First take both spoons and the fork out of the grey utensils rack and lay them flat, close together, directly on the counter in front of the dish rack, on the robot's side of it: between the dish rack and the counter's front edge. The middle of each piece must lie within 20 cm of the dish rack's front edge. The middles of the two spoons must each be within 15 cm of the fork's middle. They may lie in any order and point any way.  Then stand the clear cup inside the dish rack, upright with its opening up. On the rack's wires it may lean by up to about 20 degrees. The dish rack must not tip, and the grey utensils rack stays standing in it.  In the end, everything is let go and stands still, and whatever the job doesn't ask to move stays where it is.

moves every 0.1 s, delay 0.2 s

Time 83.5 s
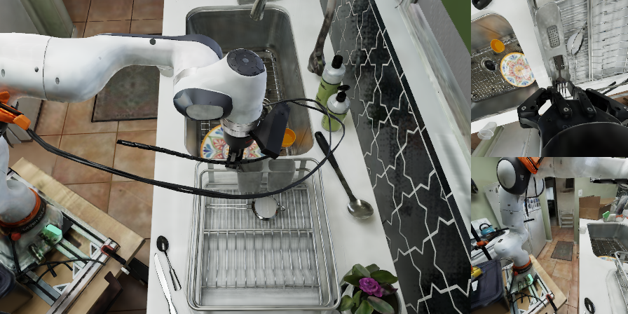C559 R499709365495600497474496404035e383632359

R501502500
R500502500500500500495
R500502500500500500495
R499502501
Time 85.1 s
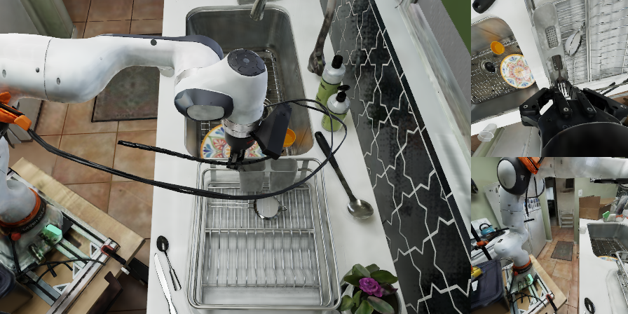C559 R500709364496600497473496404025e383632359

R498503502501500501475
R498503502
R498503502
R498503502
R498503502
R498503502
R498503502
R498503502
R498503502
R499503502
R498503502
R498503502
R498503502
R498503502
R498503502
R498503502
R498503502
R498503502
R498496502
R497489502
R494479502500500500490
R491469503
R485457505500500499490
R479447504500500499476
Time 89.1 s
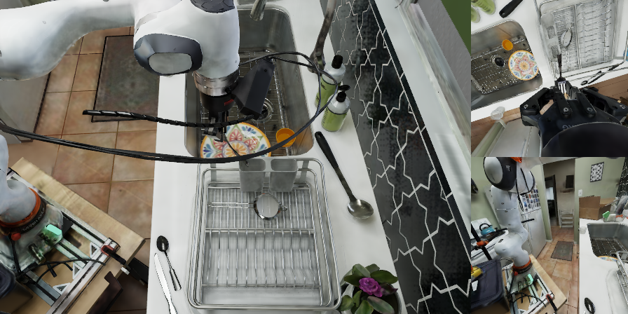C559 R490681368501600495474496404024e371626358

R501502500
R501502500
R501502500
hold
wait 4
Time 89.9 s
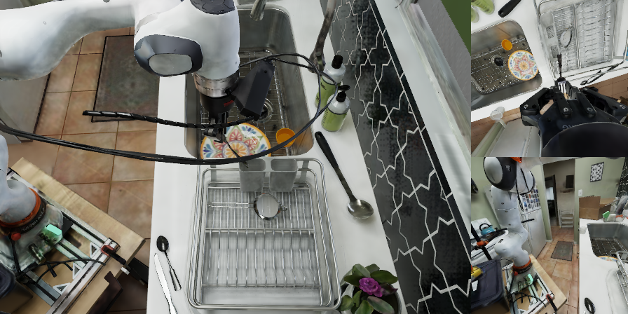C559 R490681368500600495473496404024e371626358

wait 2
R491501496497506495490
R482502491493512491490
R471503487490516488490
R461502486490518486490
R456502486490519485490
R454503486489519484490
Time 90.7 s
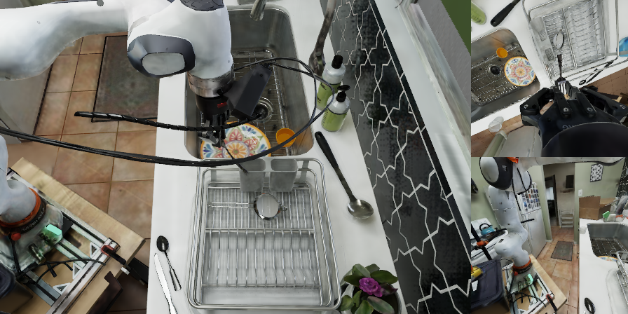C559 R488682365506599487463490408024e365624357

R454505486489519483490
R455507487489519483490
R456509486489519483490
R457510484489519483490
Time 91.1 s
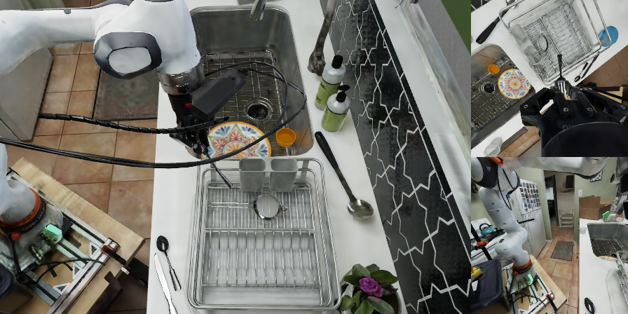C559 R477683360515595473444486419023e350621354

R458513482488519483490
R459515479488519483490
R460520477488519483490
R461524476488518482490
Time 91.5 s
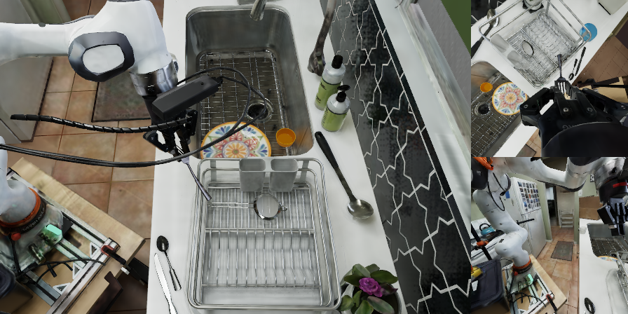C559 R466686356521588458427486433023e337621352

R471518481491513486490
R474522481492511487490
R477525480493511488490
R478528479493511488490
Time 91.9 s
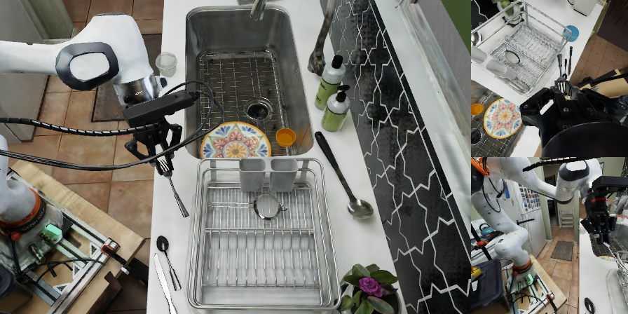C559 R457693350523580445415489449023e329621352

R481534479493510489490
R484537479493509490490
R487536480494508490490
R493539482495506492490
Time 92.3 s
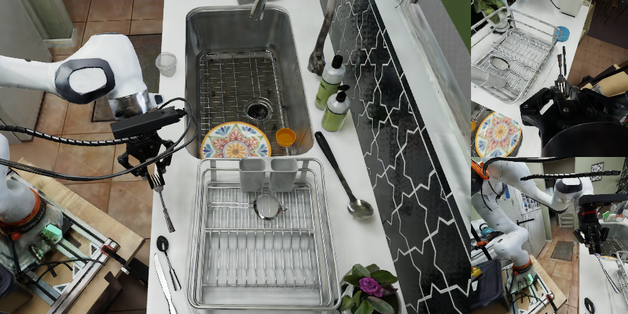C559 R451702345523574437409493459023e325622353

R499541483496505493490
R503543485497504495490
R508546486498502496490
R511546488499501497490
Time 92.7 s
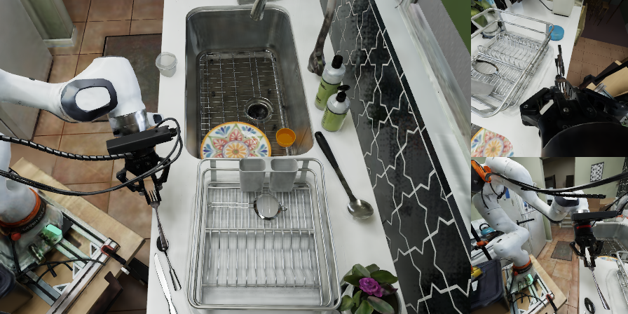C559 R448714340523570432406497465023e327622355

R513544490
R512536492
R511530495
R509525497
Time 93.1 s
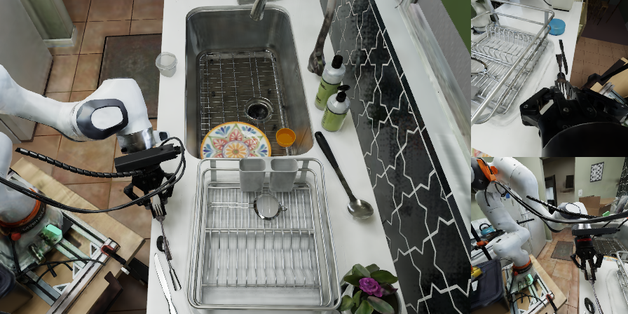C559 R450727336523569431406498466023e335621356

R509521499
R509517499
R508514499
R508512499500500498479
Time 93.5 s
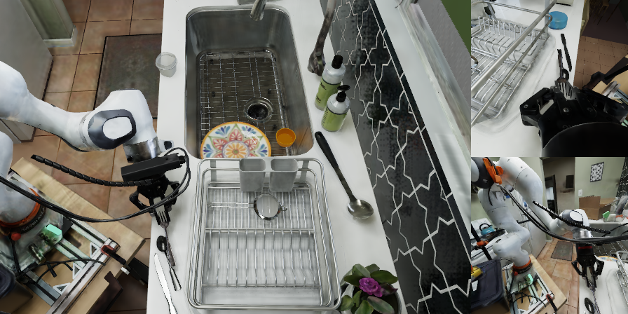C559 R451735335523569431406498467022e342620357

R509510499500500498479
R509510500500500498479
R509510500
R508508500
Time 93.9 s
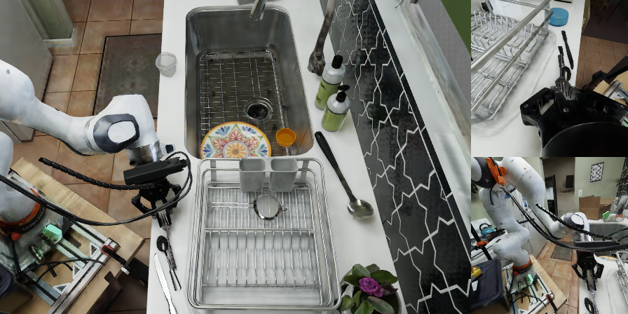C559 R451738335523568431406498467022e346621357

R508505500
R507504500
R506504501
R505503501
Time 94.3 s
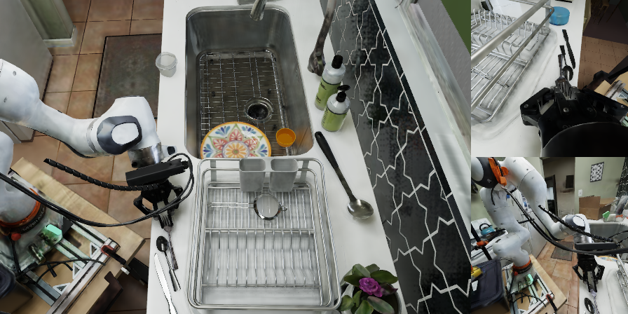C559 R452740334523568430406498467022e348621357

R505503501
R504503501
R503503501
R502502501
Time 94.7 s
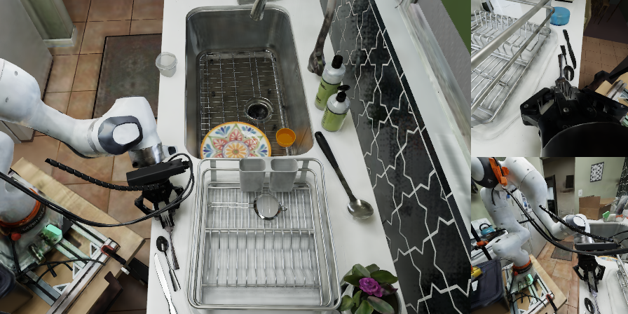C559 R453740335523568430406499467022e349621357

R500502501
hold
hold
hold
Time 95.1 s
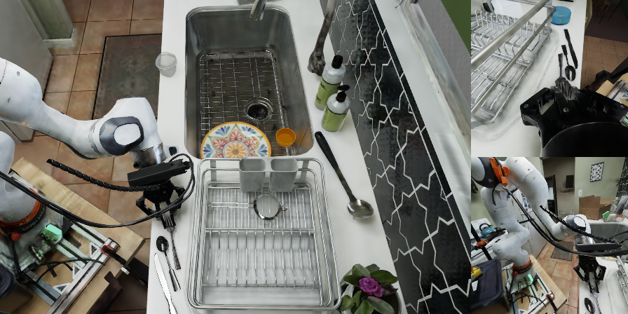C559 R454741335524568431406499467022e350621358

R499501500501500500516
R499501500501500500516
R499501500500500500516
R498499498500500501509
R498497498
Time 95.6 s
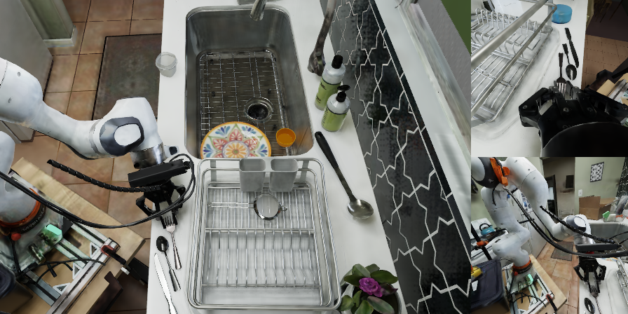C559 R454741335524569432406500466033e350621358

R499496498
R499496498
R499496498
R499496498
R499496498
R499496499
R494477505502503500500
R490458511504505500500
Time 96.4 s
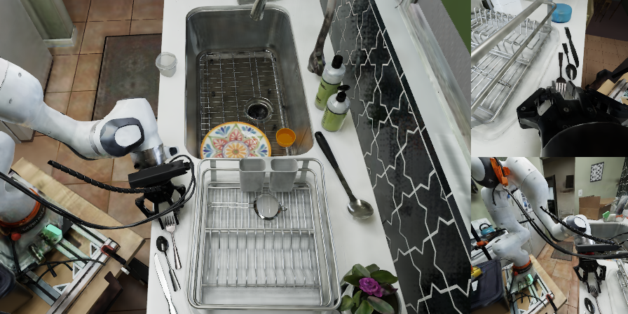C559 R454742335524569432406500467038e349621358

R489456525505507500500
R490462538505507500500
R491475545505506500500
R492487550505506501500
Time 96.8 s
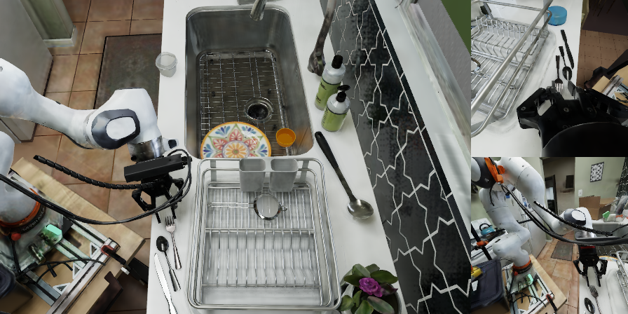C559 R453733338521572434404502472038e343621358

R493493550505507502500
R494495551505507502500
R497497539503506502500
R498498540503507501500
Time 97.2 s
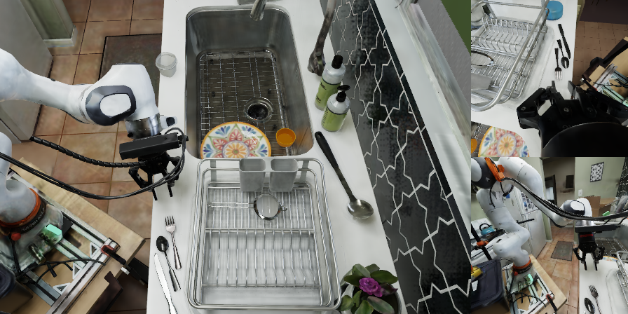C559 R450727352518576438403504477038e339621358

R497500543503509501500
R497500550504510501500
R498501542503508502500
R498501543503508502500
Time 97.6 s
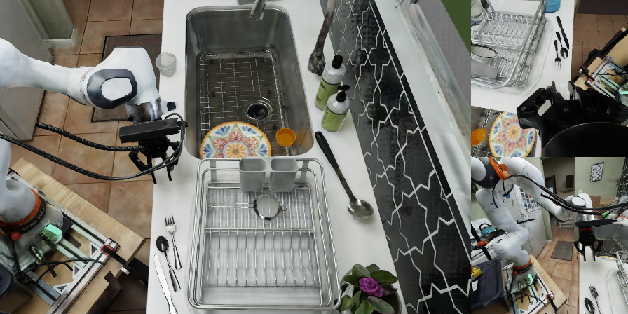C559 R449725363515579441402505481038e340621359

R498501545504509502500
R497501551505510501500
R497501542503508501500
R497501544503508501500
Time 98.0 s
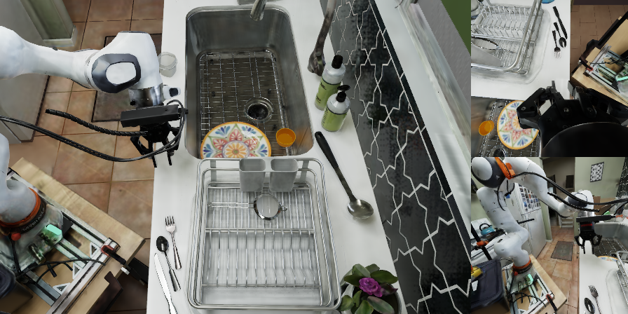C559 R448723374512583445401506487038e343621360

R496502546504509502500
R496501552505510502500
R496502543503508502500
R496502544503508502500
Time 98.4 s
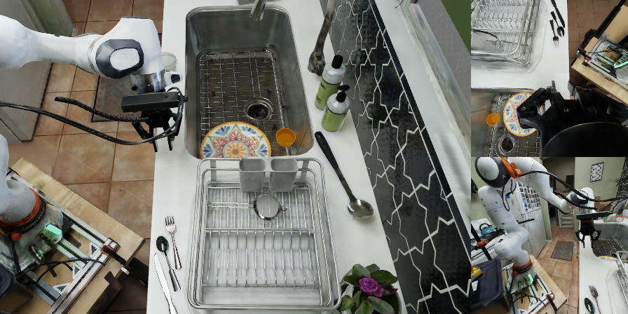C559 R448722386510585449401507492038e346621362

R496503546503509502500
R495503552504510502500
R496503543503509502500
R495504545503509503540
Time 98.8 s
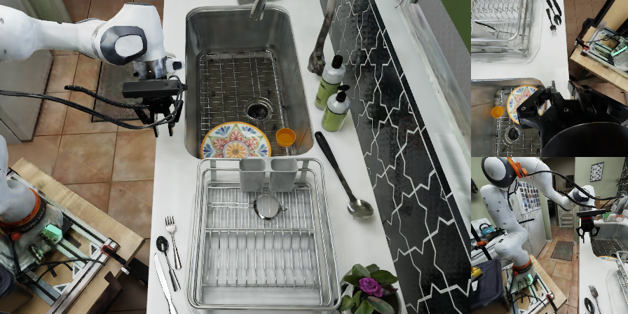C559 R447721398507588453400507498038e350622364

R495504547504509503540
R494504553504509503540
R495504543503508502540
R494505545503508503532
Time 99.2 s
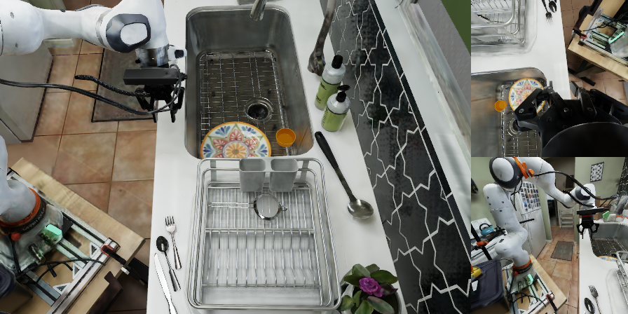C559 R446720410505590457400507504053e355623366

R494506547503509503523
R494505552504510503515
R494506543503508503506
R494506545503508503500
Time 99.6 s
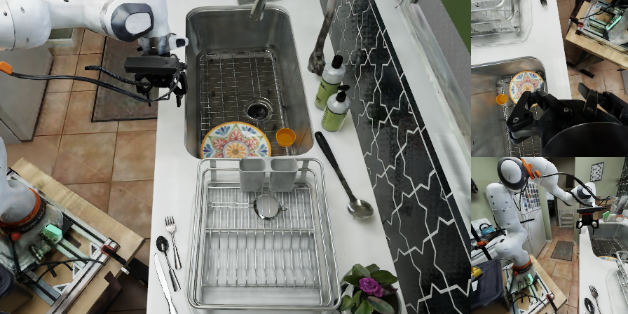C559 R446720421503592462401507510086e360624369

R493507547503509503500
R493507553504510503500
R493507543502508503500
R493508544503508503500
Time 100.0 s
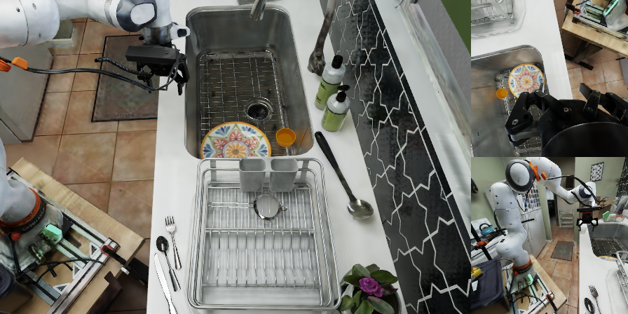C559 R445720433501594467401506515089e365626372

R493509547503509503500
R492509553504510503500
R493508544503508504500
R492509545503508504500
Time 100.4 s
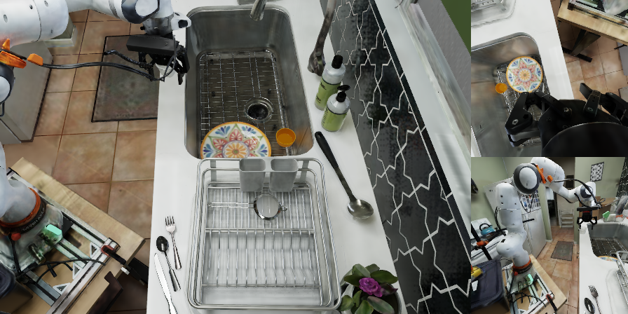C559 R444720445500596472402506521089e369629375

R492509546503509504500
R492509550503509504500
R492509543502508504500
R492509539502507504500
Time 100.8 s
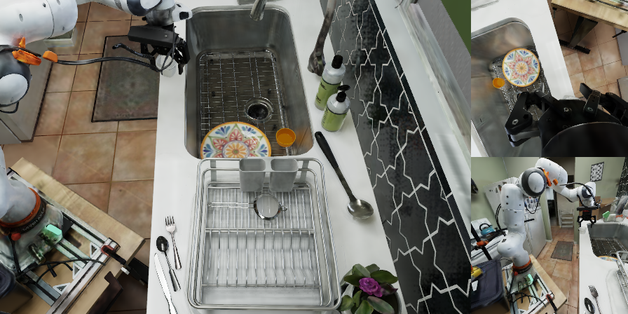C559 R444721457498597477404504526089e374632379

R493509535501507504500
R493508531501507503500
R492508528501506503500
R492508524500506503500
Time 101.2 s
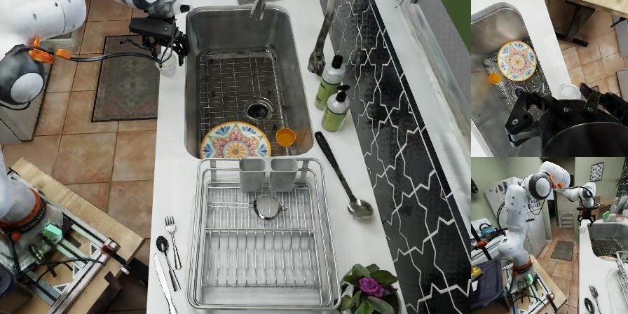C559 R443721467497598481405503530089e377635383

R492508521500505504500
R492508519500505504500
R492509517499505504500
R492509516499505503500
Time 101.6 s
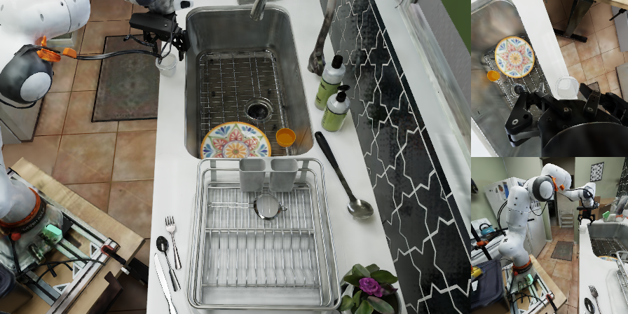C559 R443721473497599484406502533089e379637385

R491509516499505503500
R491508514499504503500
R492508511499503503500
R492508508498503503500
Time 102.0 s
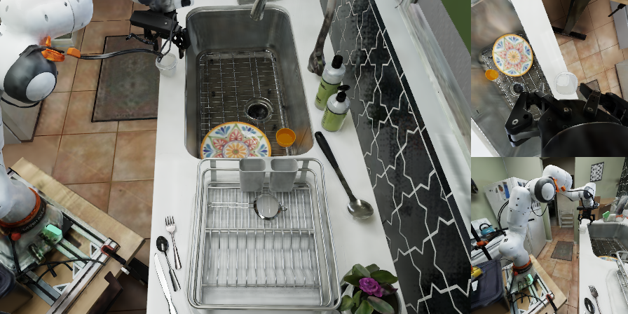C559 R443722476496599485406502535089e380639387

R493508506498503503500
R492508506498503503500
R492508505498503503500
R493508505498503503500
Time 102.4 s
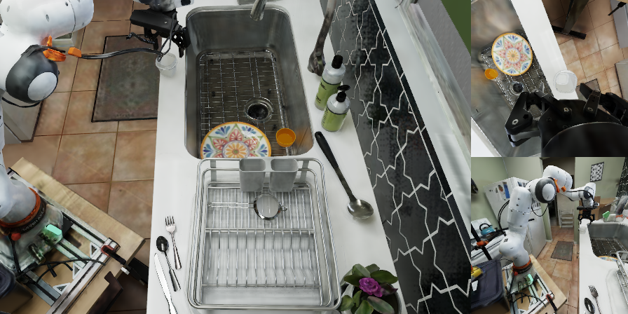C559 R443722477496599485406501535089e381639387

R495505504499502502500
R498502502
hold
R500498499
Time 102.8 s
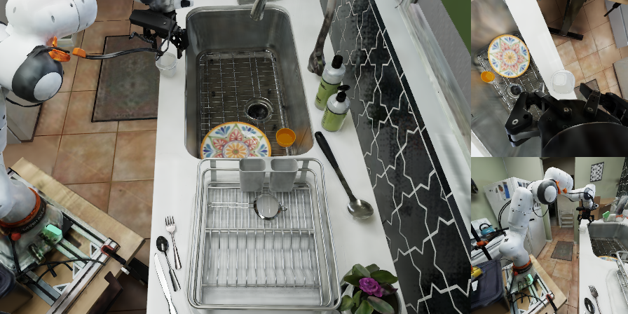C559 R441724478493598484407500537089e382641389

R500498499
hold
hold
hold
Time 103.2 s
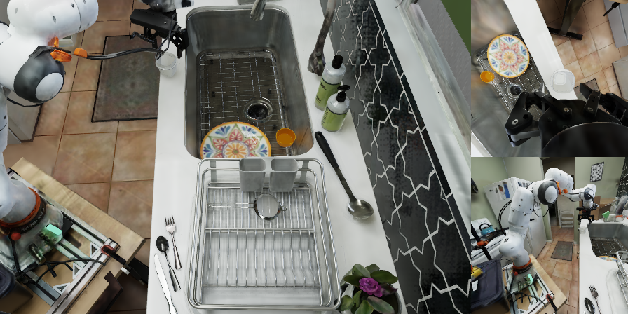C559 R441724478493598484407499537089e382641389

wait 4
R494508499500501500500
R489516500
R490525500
R494530501
R498531501
R501531502
R504523502
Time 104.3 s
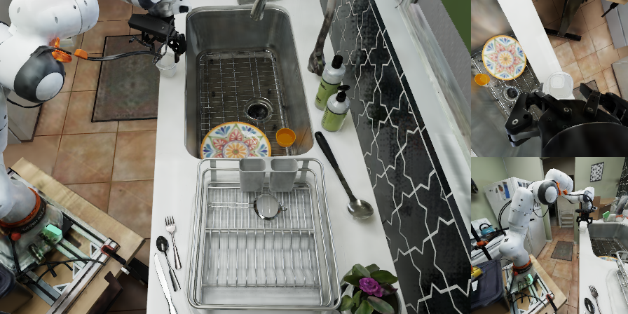C559 R438729478491598483407498538089e382641389

R506516501
R507509501
R507506501
R507505501
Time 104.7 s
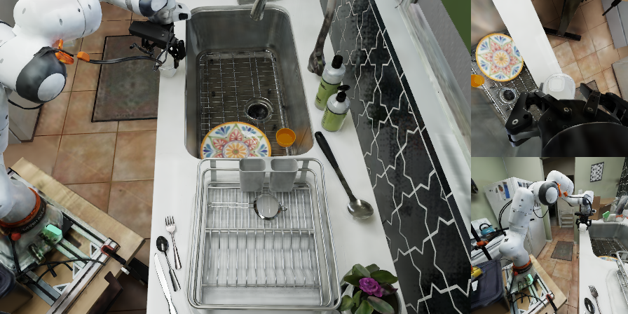C559 R437735478491598483408498538089e383642389

R507505501
R505504500
R504503500
R502501500
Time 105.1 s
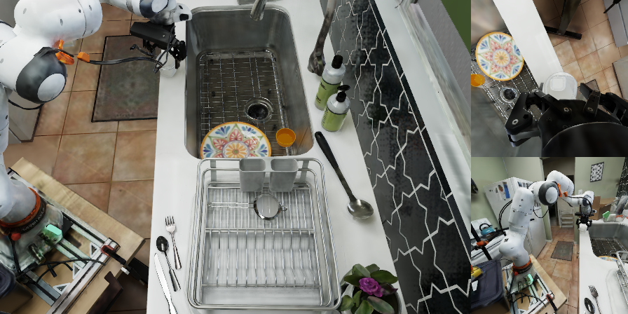C559 R438736478491598484408498538089e383642389

hold
hold
hold
hold
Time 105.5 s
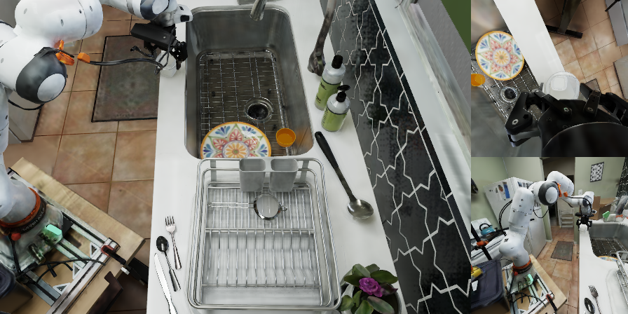C559 R438736478492598485408499539089e383642389

R500499499499501500460
R500498499500501500460
R500498499500501500460
R500498499500500500460
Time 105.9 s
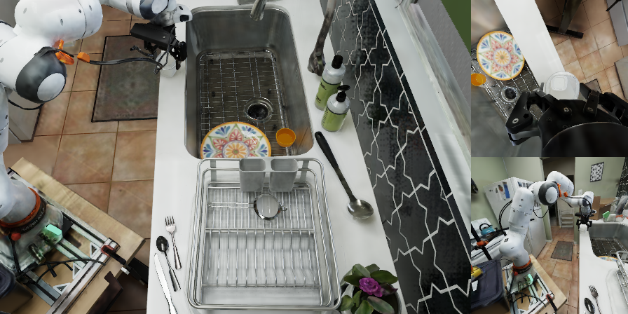C559 R438737479493598484408499538082e383642390

R500499499500500500460
R500499500500500500460
R499499500500500500460
hold
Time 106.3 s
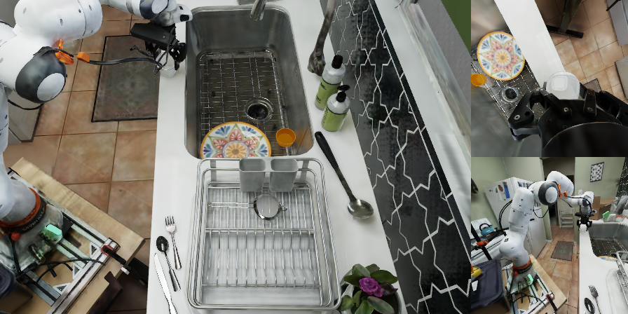C559 R439736478493598484408500539075e383642389

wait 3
R499480499
R499460499
R499442499
R498431500
R497429501
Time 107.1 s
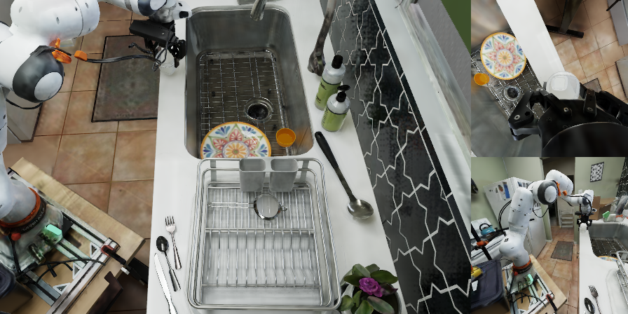C559 R439731478494599484408501539075e381641389

R496431502500499504490
R497434503500499504490
R498436504501498505490
R499456504501498505490
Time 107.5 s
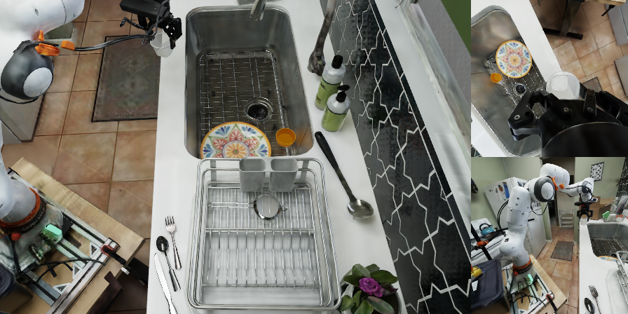C559 R439710477496599483409504540075e378638388

R500477505501497505490
R501495505501497505490
R501504505501497506490
R501506505501497506490
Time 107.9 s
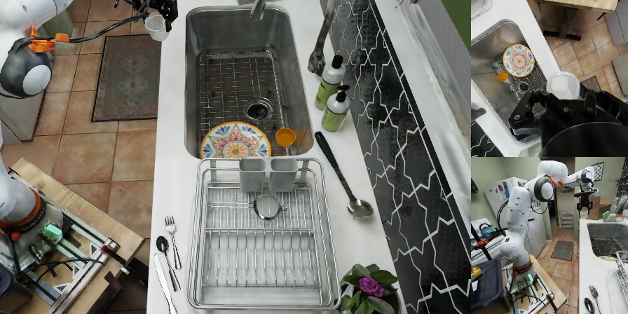C559 R438695477497599484409504541075e377638389

R501505505501498506490
R501503504501498504490
R501500504
R500498502
